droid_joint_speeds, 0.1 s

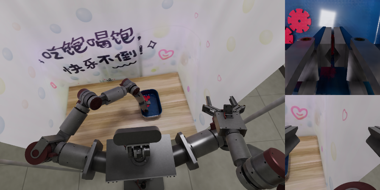R joints 132 84 -32 -83 145 112 61, 144 -366 569, 88 -24 -42, -19 -97 17, 82. L joints -19 110 59 -41 15 -55 -150, 348 -76 23, 4 -22 -98, -99 -17 0, 3. Camera -141 -13 1171, 48 -3 -88, -9 -100 -1

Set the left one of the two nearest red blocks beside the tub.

[0.00, 0.00, 0.00, 0.00, 0.00, 0.00, 0.00, 0.00, 0.06, 0.01, 0.02, 0.22, -0.01, -0.29, 0.26, 0.50]
